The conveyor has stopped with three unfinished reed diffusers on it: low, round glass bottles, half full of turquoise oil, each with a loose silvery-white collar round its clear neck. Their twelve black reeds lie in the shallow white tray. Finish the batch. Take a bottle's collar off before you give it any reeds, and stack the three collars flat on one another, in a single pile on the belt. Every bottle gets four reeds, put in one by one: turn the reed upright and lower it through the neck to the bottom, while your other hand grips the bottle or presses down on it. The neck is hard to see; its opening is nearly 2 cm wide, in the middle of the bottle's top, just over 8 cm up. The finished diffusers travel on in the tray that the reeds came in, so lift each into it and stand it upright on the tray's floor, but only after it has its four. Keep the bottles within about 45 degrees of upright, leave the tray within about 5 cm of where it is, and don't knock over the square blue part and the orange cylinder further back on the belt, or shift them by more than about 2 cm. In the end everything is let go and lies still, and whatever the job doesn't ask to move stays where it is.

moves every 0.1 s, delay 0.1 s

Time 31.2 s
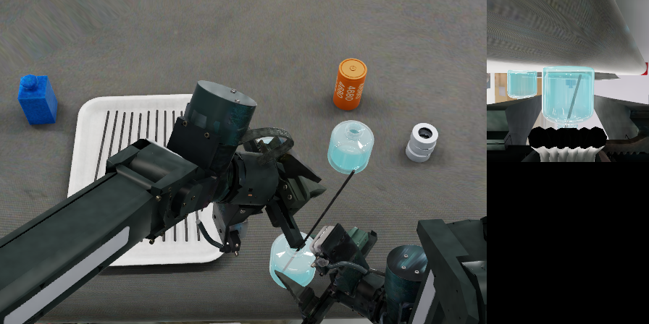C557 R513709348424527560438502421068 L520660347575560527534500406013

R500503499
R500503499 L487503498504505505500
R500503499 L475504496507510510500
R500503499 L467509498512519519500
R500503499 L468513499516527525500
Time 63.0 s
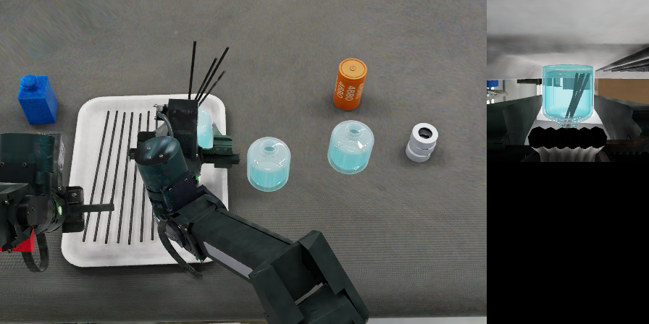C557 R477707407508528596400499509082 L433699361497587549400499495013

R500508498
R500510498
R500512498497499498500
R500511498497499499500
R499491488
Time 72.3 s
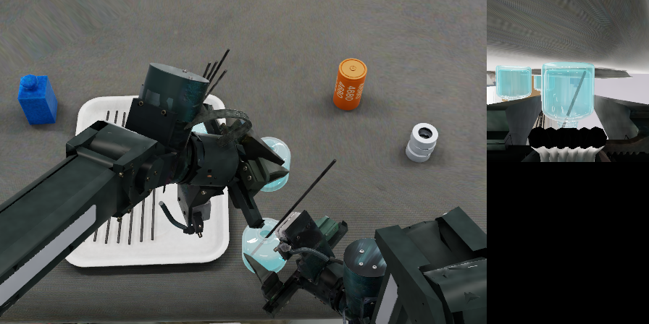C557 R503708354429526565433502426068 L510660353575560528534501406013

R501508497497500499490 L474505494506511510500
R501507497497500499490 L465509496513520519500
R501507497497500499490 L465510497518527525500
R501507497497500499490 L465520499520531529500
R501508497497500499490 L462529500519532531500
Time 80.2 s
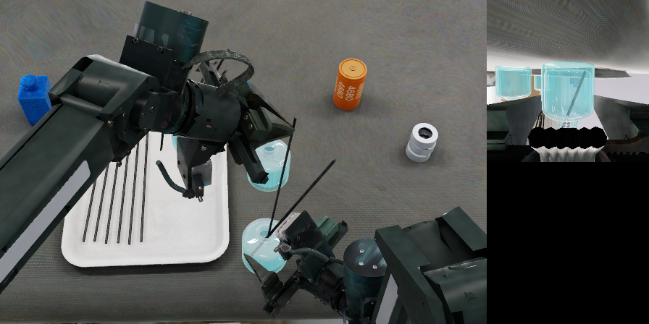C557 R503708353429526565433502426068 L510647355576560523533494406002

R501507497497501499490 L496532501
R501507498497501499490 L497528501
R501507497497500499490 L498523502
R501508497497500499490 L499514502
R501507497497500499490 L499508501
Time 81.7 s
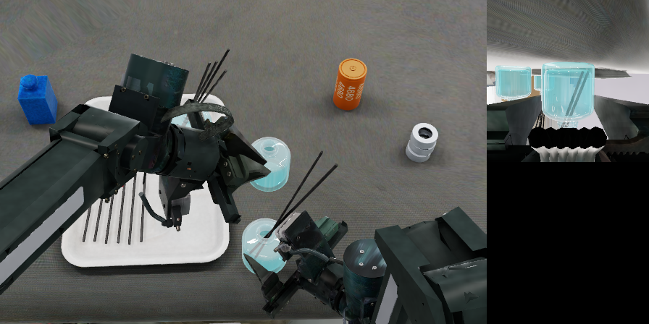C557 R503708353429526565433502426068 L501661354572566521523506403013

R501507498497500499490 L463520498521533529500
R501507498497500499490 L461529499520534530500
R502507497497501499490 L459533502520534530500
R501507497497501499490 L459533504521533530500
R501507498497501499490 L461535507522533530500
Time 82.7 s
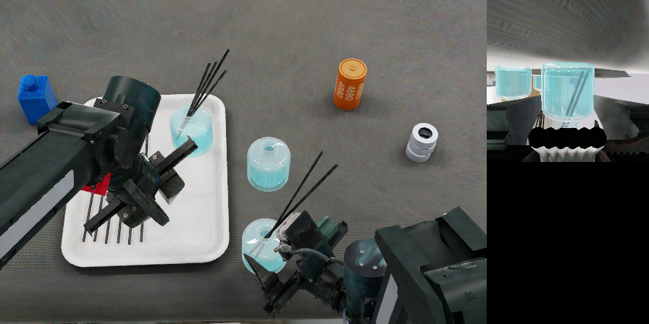C557 R503708353429526565433502426068 L467692357515595526414526455013

R501507498497501499490 L476535517525533529500
R501507498497500499490 L480535517524533529500
R501507498497500499490 L488534515517522519500
R501507497497501499490 L493536513509510509500
R501507497497501499490 L497522508504503502500
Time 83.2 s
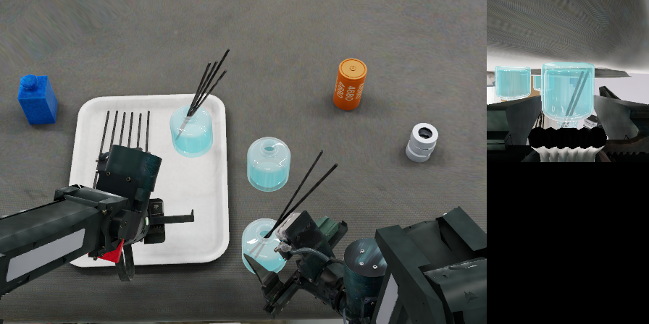C557 R503708353428526565433502426068 L459711361499588547400500497013

R501507498497501499490 L498507505
R501507498497501499490 L499498505
R502507498497501499490 L500498503
R501507498497500499490 L500499502
R501507498497500499490
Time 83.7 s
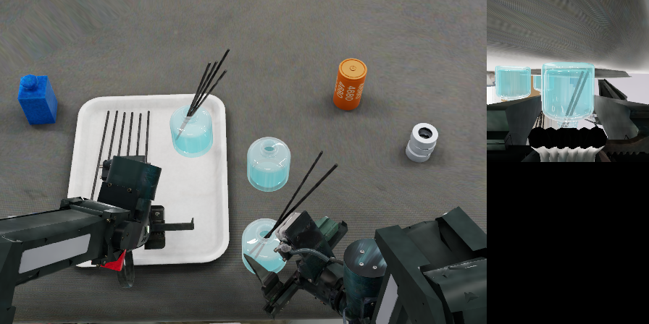C557 R503708353429526565433502426068 L458713362499587549400500498013

R501507497497501499490
R502507497497501499490
R502507498497501499490
R501507498497501499490
R501507498497501499490
R502507498497501499490 L499508500
R502507498497501499490 L499517500
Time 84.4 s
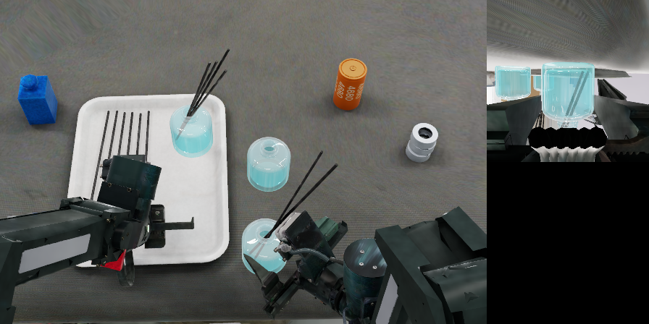C557 R503708353429526565433502426068 L458713362499587550400500498013

R501507498497501499490 L499519499
R501507498497501499490 L500515499
R501507498497501499490 L501508500
R501507498497501499490 L500508497
R502507498497501499490 L500508495498500501487
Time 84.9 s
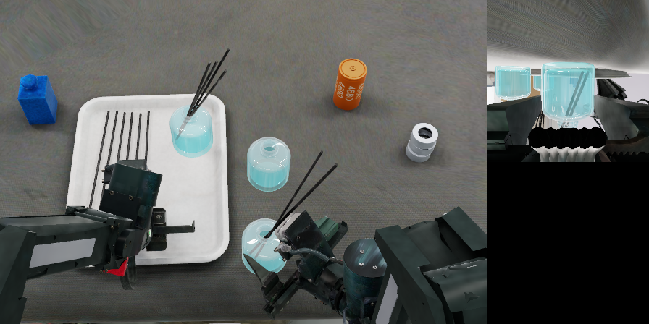C557 R503708353429526565433502426068 L458717364499585552400500497013

R502507498497501499490 L499508494497500501487
R501507498497501499490 L499508493497500501500
R501507498497501499490 L499508492496500500500
R502507498497500499490 L499507494497500500500
R502507498497501499490 L500506495
R501507498497501499490 L500498495
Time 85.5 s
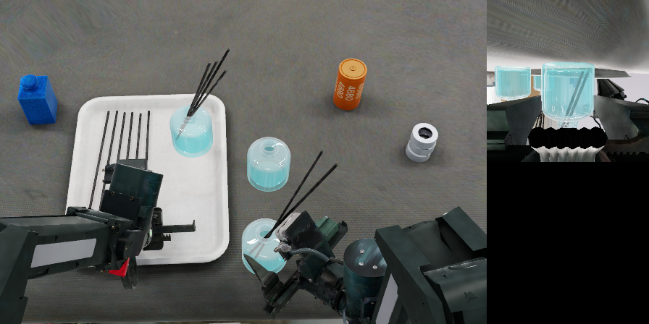C557 R503708353428526565433502426068 L458717364499585553400500497002

R501507498497501499490 L500490495
R501507498497501499490 L502468493493493493499
R501507498497501499490 L506446495489485485499
R502507498497501499490 L512428497486476476499
R502507498497501499490 L516422494482471472499
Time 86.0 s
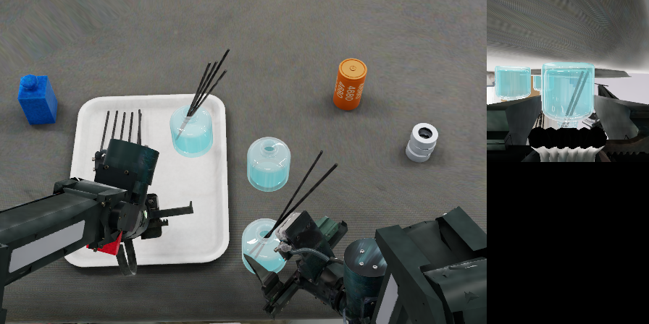C557 R503708353428526565433502426068 L460701363505591542403513482002

R501507498497501499490 L523423487479468470499
R501507498497501499490 L528425484478468469499
R502507498497501499490 L535428482478468469499
R501507498 L542430482478468470499
R501507498497501499490 L549438481477467470499
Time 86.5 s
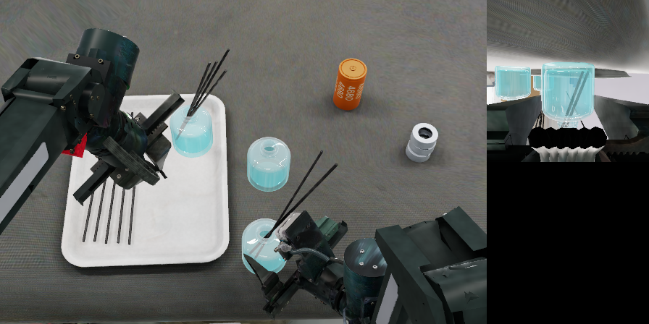C557 R503708353428526565433502426068 L474665360533591524439540432002

R502507498497501499490 L554442479476468469499
R502507498497501499490 L555447482477467469499
R501507498 L555451484477467469499
R501507498 L551459487478467469499
R501507498 L545460491480466468499
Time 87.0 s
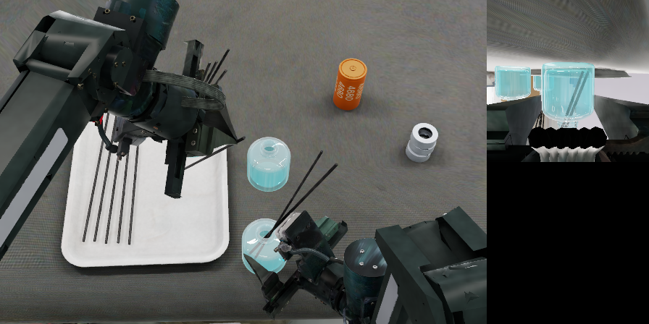C557 R503708353428526565433502426068 L500644352562576520499526404002

R502507498497501499490 L530470496483471472499
R502507498 L519477500487476476499
R501507498 L509484501493486486499
R501507498 L504487502498494493499
R501507498 L501490501500498497499
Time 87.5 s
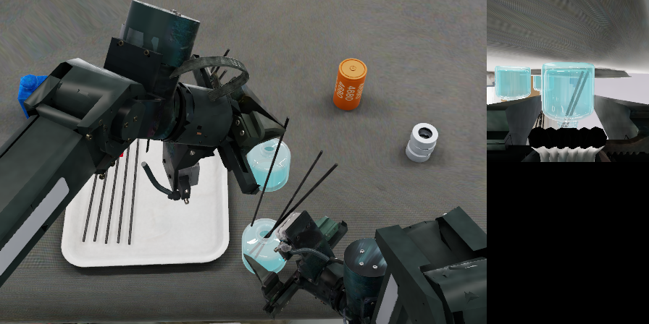C557 R503708353428526565433502426068 L508638352574561529534505406002

R501507498 L500491500
R502507498 L500491500
R502507498 L500492500
R501507498 L501493499
R501507498 L501495499
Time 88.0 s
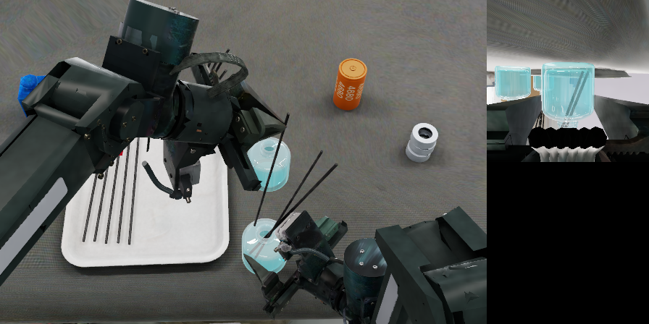C557 R503708353428526565433502426068 L508637352574560530535504406002

R502507498 L500497500
R502507498
R501507498
R501507498
R502507498 L508505499
R502507498 L515511498
R501507498 L512513499
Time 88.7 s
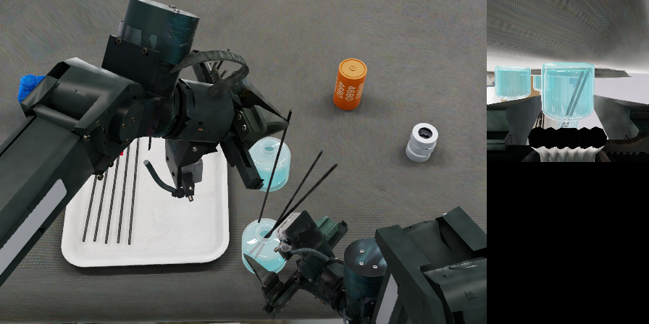C557 R503708353428526565433502426068 L511636351575559530534505406002

R501507498 L503514502
R502507498 L498515503
R502507498 L497517503
R502507498 L497521503
R501507498 L497524503
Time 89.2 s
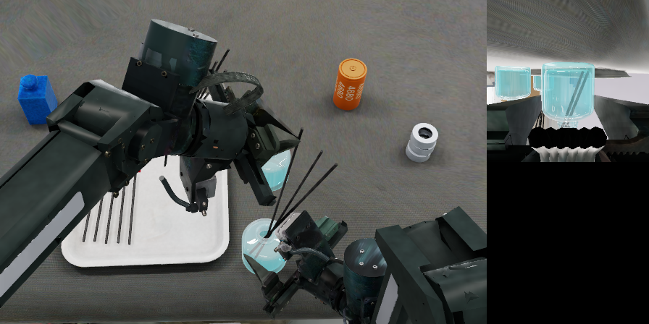C557 R503708353428526565433502426068 L512644351575560529534504406002

R501507498 L496530503
R502507498 L496534503
R502507498 L496530502
R501507497 L497525502
R501507498 L499517502
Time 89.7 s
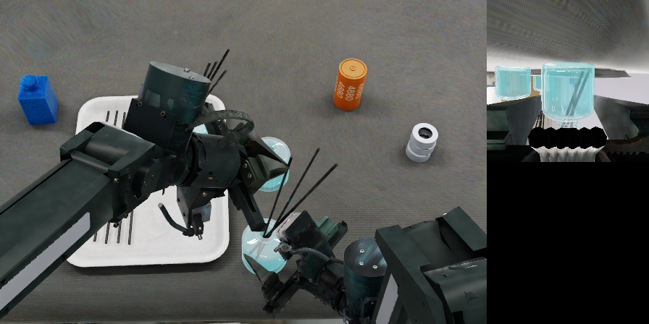C557 R503708353428526565433502426068 L510658351574560530535504406002

R501507498 L499512502
R502507498 L500507502501501500514
R501507498 L499506501501501501512
R501507498 L499505501501501501509
R502507498 L499505500
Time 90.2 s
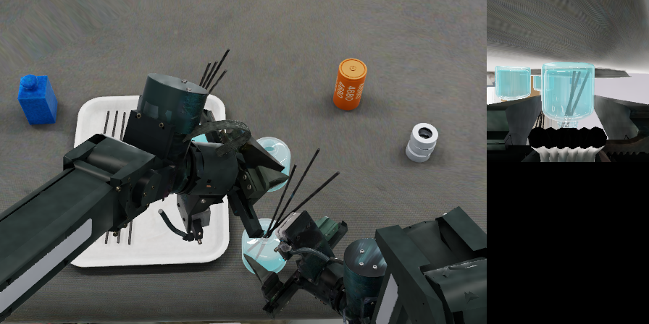C557 R503708353428526565433502426068 L510660351575559530534505406013

R502507498 L500504500
R501507498 L500504500
R501507498 L486505497503505505500
R502507498497501499490 L473505495506510510500
R501507498 L462509495512519519500
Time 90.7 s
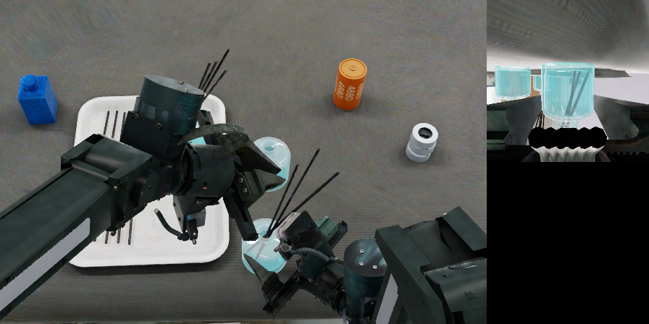C557 R503708353428526565433502426068 L505662351573562528529509405013

R501507498 L462511496518527526500
R501507498 L460519498520531529500
R502507498 L457528501520532531500
R501507498 L455532504520532532500
R501507498 L455532507520532532500
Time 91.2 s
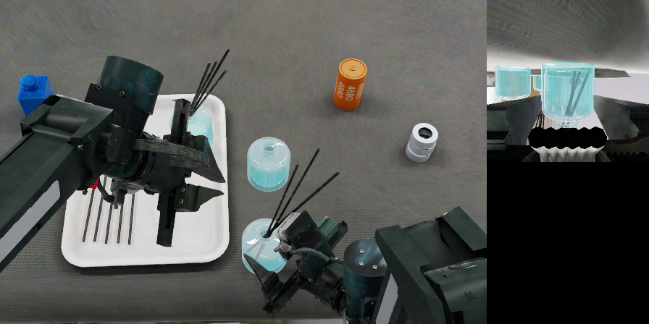C557 R503708353428526565433502426068 L487670351553582520476537410013

R502507498 L456534509520532532500
R501507498 L456536512521533531500
R501507498 L458538513521533531500
R502507498 L460538516521532531500
R502507498 L464539517522532531500
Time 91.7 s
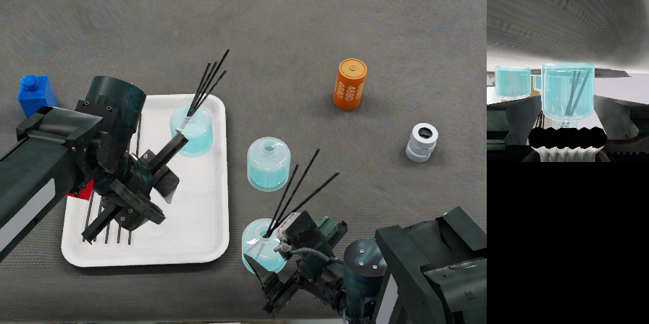C557 R503708353428526565433502426068 L468687355523594526421534449013

R501507498 L467539518522532531500
R501507498 L472538517522532531500
R502507498 L476537518523531531500
R501507498 L483537515516520520500
R501507498 L488536513508509509500
